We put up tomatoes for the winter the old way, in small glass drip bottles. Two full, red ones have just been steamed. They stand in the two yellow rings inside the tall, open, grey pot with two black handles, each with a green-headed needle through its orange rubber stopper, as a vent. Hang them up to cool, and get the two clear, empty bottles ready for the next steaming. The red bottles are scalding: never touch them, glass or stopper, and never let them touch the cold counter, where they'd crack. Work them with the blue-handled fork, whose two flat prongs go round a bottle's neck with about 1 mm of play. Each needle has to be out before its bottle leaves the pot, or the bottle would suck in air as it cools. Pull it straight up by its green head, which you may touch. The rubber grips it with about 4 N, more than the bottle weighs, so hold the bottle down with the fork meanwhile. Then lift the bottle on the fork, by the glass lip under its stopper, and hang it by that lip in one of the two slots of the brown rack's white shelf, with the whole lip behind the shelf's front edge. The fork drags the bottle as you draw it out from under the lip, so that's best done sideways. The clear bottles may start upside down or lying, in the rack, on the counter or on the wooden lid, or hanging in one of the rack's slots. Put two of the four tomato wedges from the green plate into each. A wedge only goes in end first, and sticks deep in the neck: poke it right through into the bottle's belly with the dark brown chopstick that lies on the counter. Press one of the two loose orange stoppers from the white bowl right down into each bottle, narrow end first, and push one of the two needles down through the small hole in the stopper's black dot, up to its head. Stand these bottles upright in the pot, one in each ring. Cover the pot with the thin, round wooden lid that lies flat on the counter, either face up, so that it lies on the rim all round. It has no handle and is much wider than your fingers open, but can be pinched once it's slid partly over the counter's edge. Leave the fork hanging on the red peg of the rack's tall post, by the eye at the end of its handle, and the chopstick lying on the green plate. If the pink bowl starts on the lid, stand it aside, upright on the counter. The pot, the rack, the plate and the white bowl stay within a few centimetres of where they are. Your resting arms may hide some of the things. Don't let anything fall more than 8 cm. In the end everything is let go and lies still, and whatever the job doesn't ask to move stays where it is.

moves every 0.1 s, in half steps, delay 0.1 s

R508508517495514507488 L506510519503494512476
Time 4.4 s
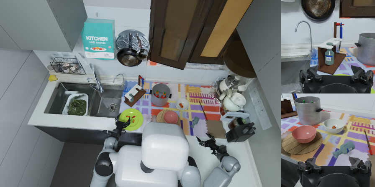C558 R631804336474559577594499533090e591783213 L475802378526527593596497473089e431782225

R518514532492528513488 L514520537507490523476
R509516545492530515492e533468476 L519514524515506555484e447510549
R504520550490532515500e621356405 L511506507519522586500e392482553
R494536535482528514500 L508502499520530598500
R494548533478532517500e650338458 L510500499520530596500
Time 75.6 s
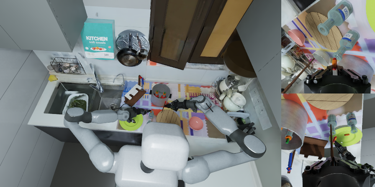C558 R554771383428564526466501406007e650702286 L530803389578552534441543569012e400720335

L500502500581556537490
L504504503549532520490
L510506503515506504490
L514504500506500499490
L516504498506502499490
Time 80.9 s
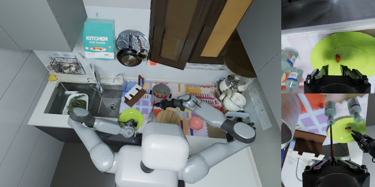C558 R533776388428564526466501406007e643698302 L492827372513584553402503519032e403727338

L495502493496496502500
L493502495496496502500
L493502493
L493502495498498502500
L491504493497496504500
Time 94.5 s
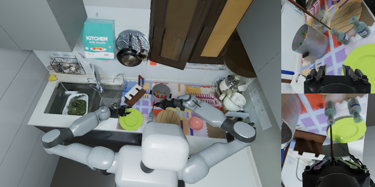C558 R533776388428565526466501406007e642695303 L484799387564562546483570430045e377724296

L468498486513494508500
L472500487511494509500
L463498492518494512500
L462502486515494510500
L479502490509496505500
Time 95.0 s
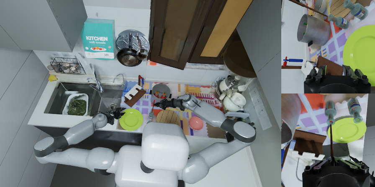C558 R533776388428565526466501406007e642695303 L473798385554559560479578442045e374720285

L493502493528528531500
L500502498551558558500
L502504496554564564500
L500504496554562564500
L500504496556564564500
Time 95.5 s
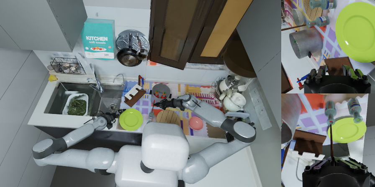C558 R533776388428565526466501406007e642695303 L472798385553559561427569497045e374719282

L502504496556564564500
L498506498556564564500
L498506498556564564500
L484506498535532540500
L475504497512502515500
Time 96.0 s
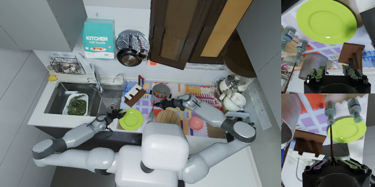C558 R533776388428565526466501406007e642695303 L471798385554558561421510561045e374718281

L479502496505496507500
L486500498505498505500
L488500497504498503500
L488502497504496502500
L490502497504496502500
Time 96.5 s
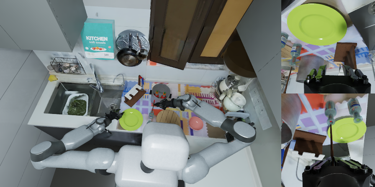C558 R533776388428565526466501406007e642695303 L467797385550557565419504559045e374717278

L489504495502498504500
L490502497502498504500
L492502499
L498502498
hold
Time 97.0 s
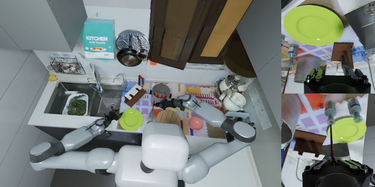C558 R533776388428565526466501406007e642696303 L465797385548557567418501557045e374716277

hold
L498504500
L498504500
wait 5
R498506500
R498514498
R500522498
R500526498
R500528500
R502528500
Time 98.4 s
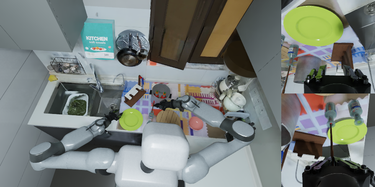C558 R533780388428564527466501406007e642697304 L465797385548557567418501557045e374716277

R502528500
R502528498
R502528498
R502528498
R502528500
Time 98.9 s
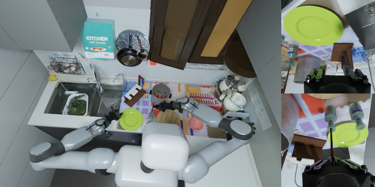C558 R533787388428564527466501406007e641698306 L465797385548557567418501557045e374716277

R502528500
R500496500
R500466498
R498444500
R498440502
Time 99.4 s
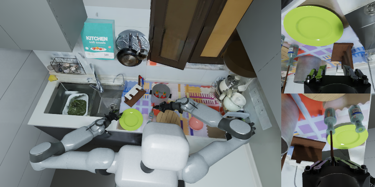C558 R533785388429565526466501406007e641697305 L465797385548557567418501557045e374716277

R498440502
R498440502
R498434502
R498428502
R498452502
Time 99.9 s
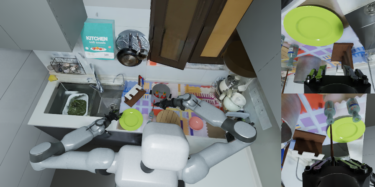C558 R533771388429565526466500406007e642693302 L465797385548557567418501557045e374716277

R498478502
R500496498
R500496498
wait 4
R488514499488510499494
R477530497474520499494
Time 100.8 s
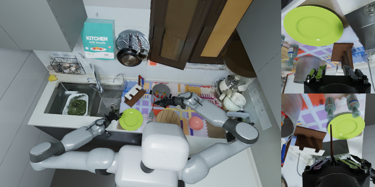C558 R533769389429565527462497407007e641692302 L465797385548557567418501557045e374716277

R467540494469520498493
R467542494469520498493
R469542496470522500494
R469542496470522500493
R469542498469522498493e461480545
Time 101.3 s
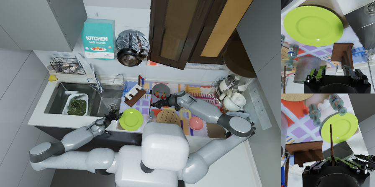C558 R525778387434572521444472422007e636691311 L465797385548557567418501557045e374716277

R469540498471522497493e455474546
R473544497471520497493
R473544497469520498493
R473546497469522498493
R471544495469522498493e447482543
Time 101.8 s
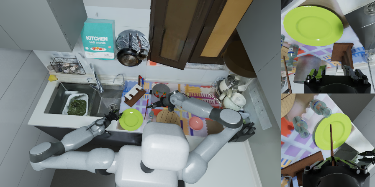C558 R518787387438577514430454446007e626688321 L465797385548557567418501557045e374716277

R471542495469522498493e443478543
R476544501471522495493
R474544499471522497493
R475548495469522498493
R475546495469522498493e446504539
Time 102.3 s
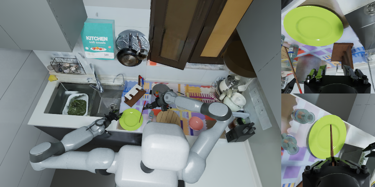C558 R510796386440580505422442477007e615687331 L465797385548557567418501557045e374716277

R473546497469522498493e446504537
R475546497471520495493
R475546497471520495493
R473546495469522498493
R473546495469522498493
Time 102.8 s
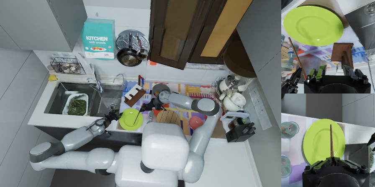C558 R503805385440580495420441511007e604691339 L465797385548557567418501557045e374716277

R475548495469522498493
R473546497469522498493e477552525
R475548495469522498493e485562522
R468542498470524502493
R469542496470522500493
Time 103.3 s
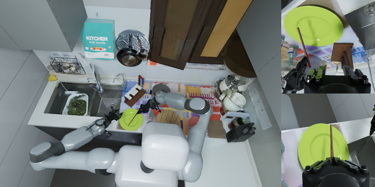C558 R496815384438577486426449544007e597702344 L465798385548557567418501557045e374716277

R471544495469522498493
R471544497470522500493e493576511
R475544497472522499494e501584506
R482528498482516502493
R494528499490508501493
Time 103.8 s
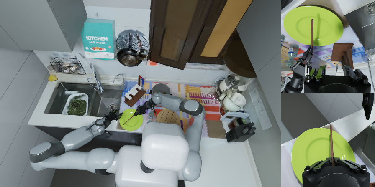C558 R490824384435573479436462567007e594715347 L465797385548557567418501557045e374716277

R498528500492506499493
R500530498494504499493e504542498
R498526496496502498493e507542495
R498518498
R502516500
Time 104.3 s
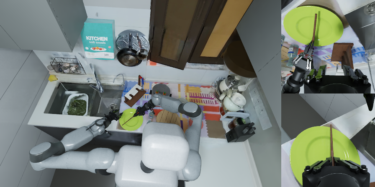C558 R489829383434572478438465571007e594723347 L465798385548557567418501557045e374716277

R502514502
R500514500e505524495
R500514498e507528495
R500512498
R504514502
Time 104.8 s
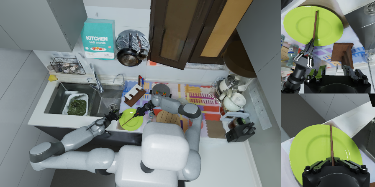C558 R489831383434572478438465571007e595726346 L465798385548557567418501557045e374716277

R502510502
R502506500
R500504498
R500504498
R500504498
R500504498
hold
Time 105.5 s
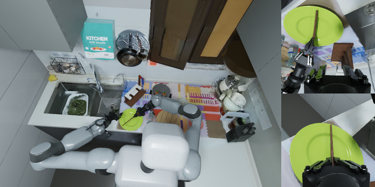C558 R489832384435572478438466571007e595727346 L465798385548557567418501557045e374716277

hold
hold
R500500500498502500516
R500500500498502500516
R502500500500500500513
hold
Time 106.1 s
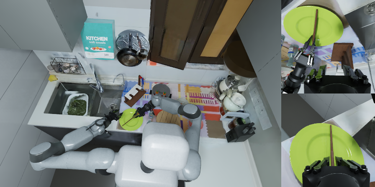C558 R489833383434572478438466571021e595728346 L465798385548557567418501557045e374716277

hold
hold
hold
R510472503500500500524
R519444506500500498524
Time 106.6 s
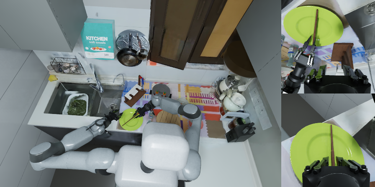C558 R490831383435572477438466571029e596725345 L465798385548557567418501557045e374716277

R539434509505500491516
R553438506510496485500
R562452499510496483500
R564462494508496483500e544452479
R569468492508496483500e544458477
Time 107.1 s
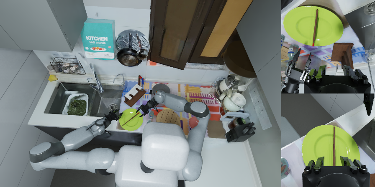C558 R503819383445581480432470567045e604712343 L465798385548557567418501557045e374716277

R564464494508498485500
R566464492510498485500
R566468492510498483500
R567468490508498483500
R566468492508498485500
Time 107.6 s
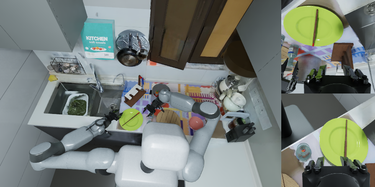C558 R518811381458589486426475563045e613702336 L465798385548557567418501557045e374716277

R568468494510498485500
R568470494510498483500
R568472496510498485500
R570474498510500485500e532476466
R573480501508500485500
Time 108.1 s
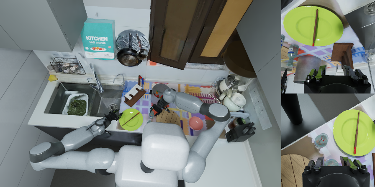C558 R536804379472596493422481560045e620693329 L465798385548557567418501557045e374716277

R569482504508500485500
R572490509510500485500
R572494511510500485500
R572500513510500485500
R569504518510500485500
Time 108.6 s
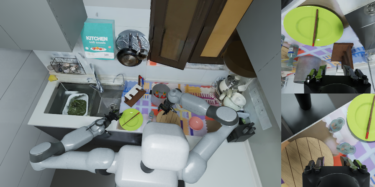C558 R553802382485599502419486557045e625689323 L465798385548557567418501557045e374716277

R569510520510500485500
R567514522510500485500
R563518525510502485500
R562520527510502487500e511512493
R562522529510502487500e511514495
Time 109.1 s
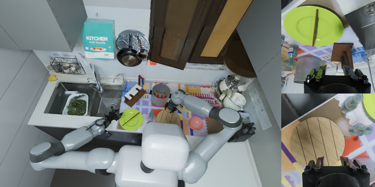C558 R570805389499599512417492555045e628688320 L465798385548557567418501557045e374716277

R560526529510502487500
R560526529512502486500
R562528527510502487500
R561528525510502487500
R562528529512502486500
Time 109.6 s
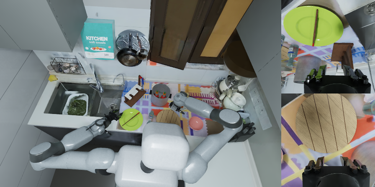C558 R585811397511597524417496555045e629691319 L465798385548557567418501557045e374716277

R562528527510502487500
R562528527510504487500
R538518516507502493500
R531516510505502493500
R536516516507502493500
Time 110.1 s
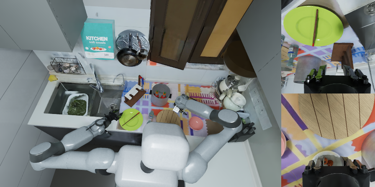C558 R596815404520593532417498556045e630693320 L465798385548557567418501557045e374716277

R538518516507502493500
R527512507503502496500
R521510506502502496500
R521510510503500496500
R519510510503500496500
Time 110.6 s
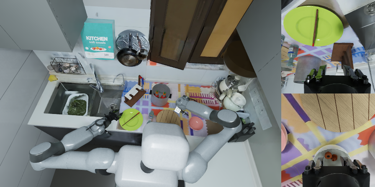C558 R603818407524590536417499556045e630694320 L465798385548557567418501557045e374716277

R517508504
R513506505504502498500
R513506505
R510508501
R510506503502500498500
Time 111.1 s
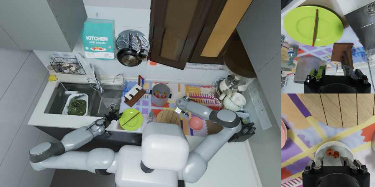C558 R605819408526589538418500557045e630695320 L465798385548557567418501557045e374716277

R512506503
R508506499
R506504499
R504504500
R504504500
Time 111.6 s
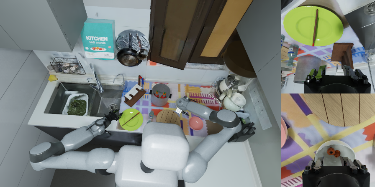C558 R607820409526588539418500557045e630696321 L465798385548557567418501557045e374716277

R504502500
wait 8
R505518505
R510536513500500498500
R510542515
R508538513
R505528511
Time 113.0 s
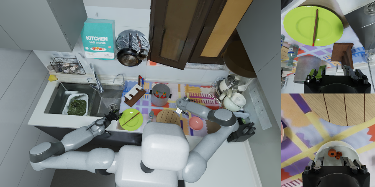C558 R609827412527588539418500557045e628699323 L465798385548557567418501557045e374716277

R503522508
R501518508
R501516506
R499514506
R499512506498500498500
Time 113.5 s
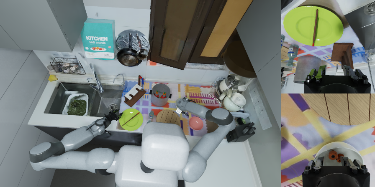C558 R611831413527588538418501557045e627702326 L465798385548557567418501557045e374716277

R498506504
R497504504
R497508504
R497510504
R497506504
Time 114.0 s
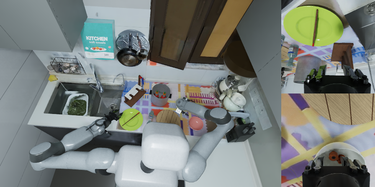C558 R612833414528588538418502557045e626703327 L465798385548557567418501557045e374716277

R496502502500500502470
R494500503500500502470
R496498500500500500479
R496498500500500500490
R496500500500500500490
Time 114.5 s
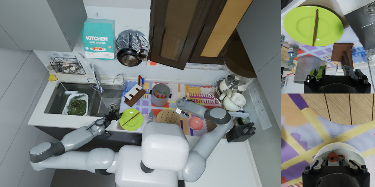C558 R611834414528588538418502557026e626703327 L465798385548557567418501557045e374716277

R496500500500500500490
R496498500
R496498500
R496500500
R496500500
R496498500
R496498500
R496500500
R496500500
R496498500
R496498500
R496500500
R496500500
R496498500
R496472500
R494444501
R482426500498486502490
R467422496496474502490
R457436491496472502490
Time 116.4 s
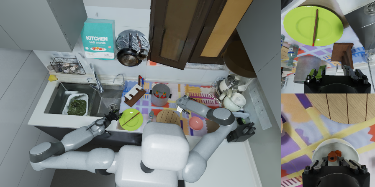C558 R608822413524590537413503549026e628697324 L465798385548557567418501557045e374716277

R446454486496474502490
R440466483496474502490
R439466481496472502490
R439466481498472502490
R440466483498472502490
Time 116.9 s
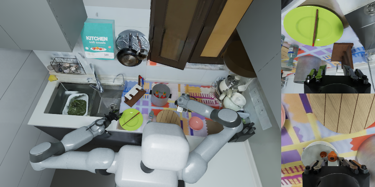C558 R594813408513591539403503526026e629689319 L465798385548557567418501557045e374716277

R439468481498472502490
R440466483498472500490
R435470482498472502490
R432470484500472502490e503494492
R431474482502472502490e503498494
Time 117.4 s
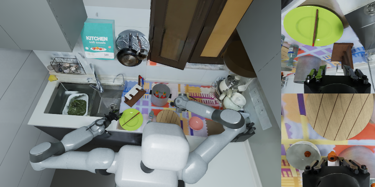C558 R579806403502592538400502500026e629685317 L465798385548557567418501557045e374716277

R431478482502472504490
R433484478500470502490
R431484480502472502490
R429486480502472502490
R429488478502470502490
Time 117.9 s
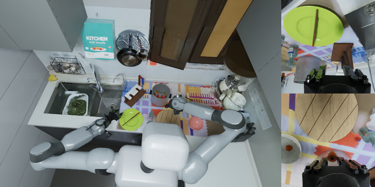C558 R562803398491592538403500475026e628684317 L465798385548557567418501557045e374716277

R429492478504470502490
R429494476504472502490
R428498474502472502490
R431500476502472504490
R456500485502482502490
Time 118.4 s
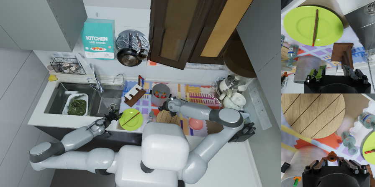C558 R546801393479590538412500452026e626683319 L465798385548557567418501557045e374716277

R464500486502486502490e481484510
R460500487504484502490e477482513
R464500486504484500490
R468500488502488500490
R475502491502490500490
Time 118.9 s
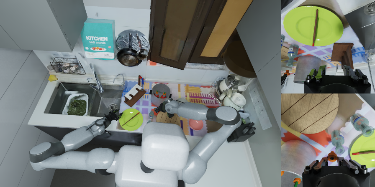C558 R538802390474589537419501442026e622682322 L465798385548557567418501557045e374716277

R477506493502492502490
R481506494502494502490
R485506494502494500490
R485504494
R485504494500494502490
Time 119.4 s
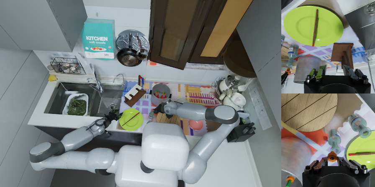C558 R535803389473589537422502438026e621682323 L465798385548557567418501557045e374716277

R485504496
R490504497500496500490
R492502501
R494500501
R494498501
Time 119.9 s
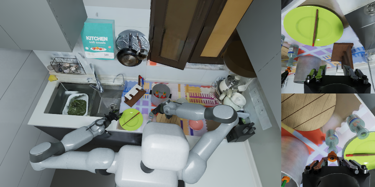C558 R533804388471589536423501436026e620683324 L465798385548557567418501557045e374716277

R494498501
R496498500
hold
hold
R496498498
R496498498
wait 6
R500506500505500495490
R500510500511500491490
R497518494507500493490
R497520494
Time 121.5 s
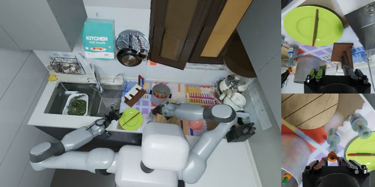C558 R532805389475588541423508436026e619683326 L465798385548557567418501557045e374716277

R502520496
R504516498
R504512500
R504510502
R504512498
